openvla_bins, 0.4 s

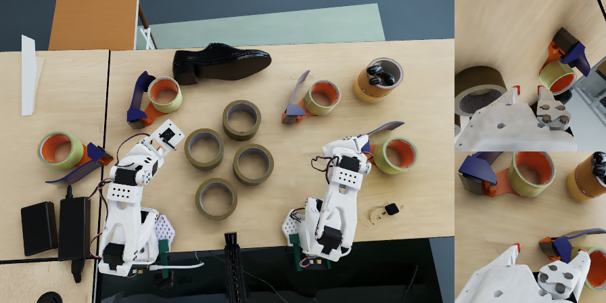R 265 -20 632, 23 -27 94, 92 -26 -30, 69. L -169 -16 604, 6 -35 94, -66 -72 -23, 22. Camera 696, 2 -26 -96

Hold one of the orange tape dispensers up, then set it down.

137 127 127 132 117 184 150 137 123 125 118 145 96 50
